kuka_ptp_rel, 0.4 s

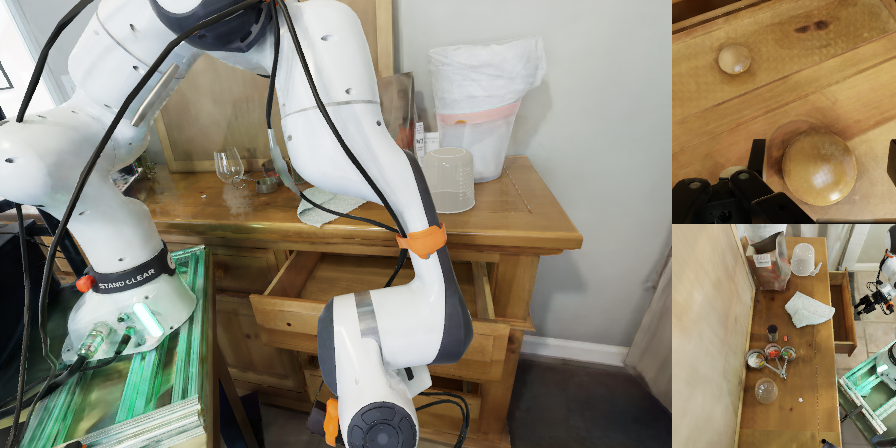R joints -22 53 -21 -121 71 108 -146, 356 -147 -185, 21 78 -59, -74 52 43, 71. Camera 218 -586 349, 24 86 -46, 94 -32 -11

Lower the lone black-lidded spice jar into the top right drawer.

PTP_REL {A1 10.12, A2 -15.56, A3 -6.05, A4 -9.36, A5 -8.17, A6 6.77, A7 9.32}
GRIP(69.6)
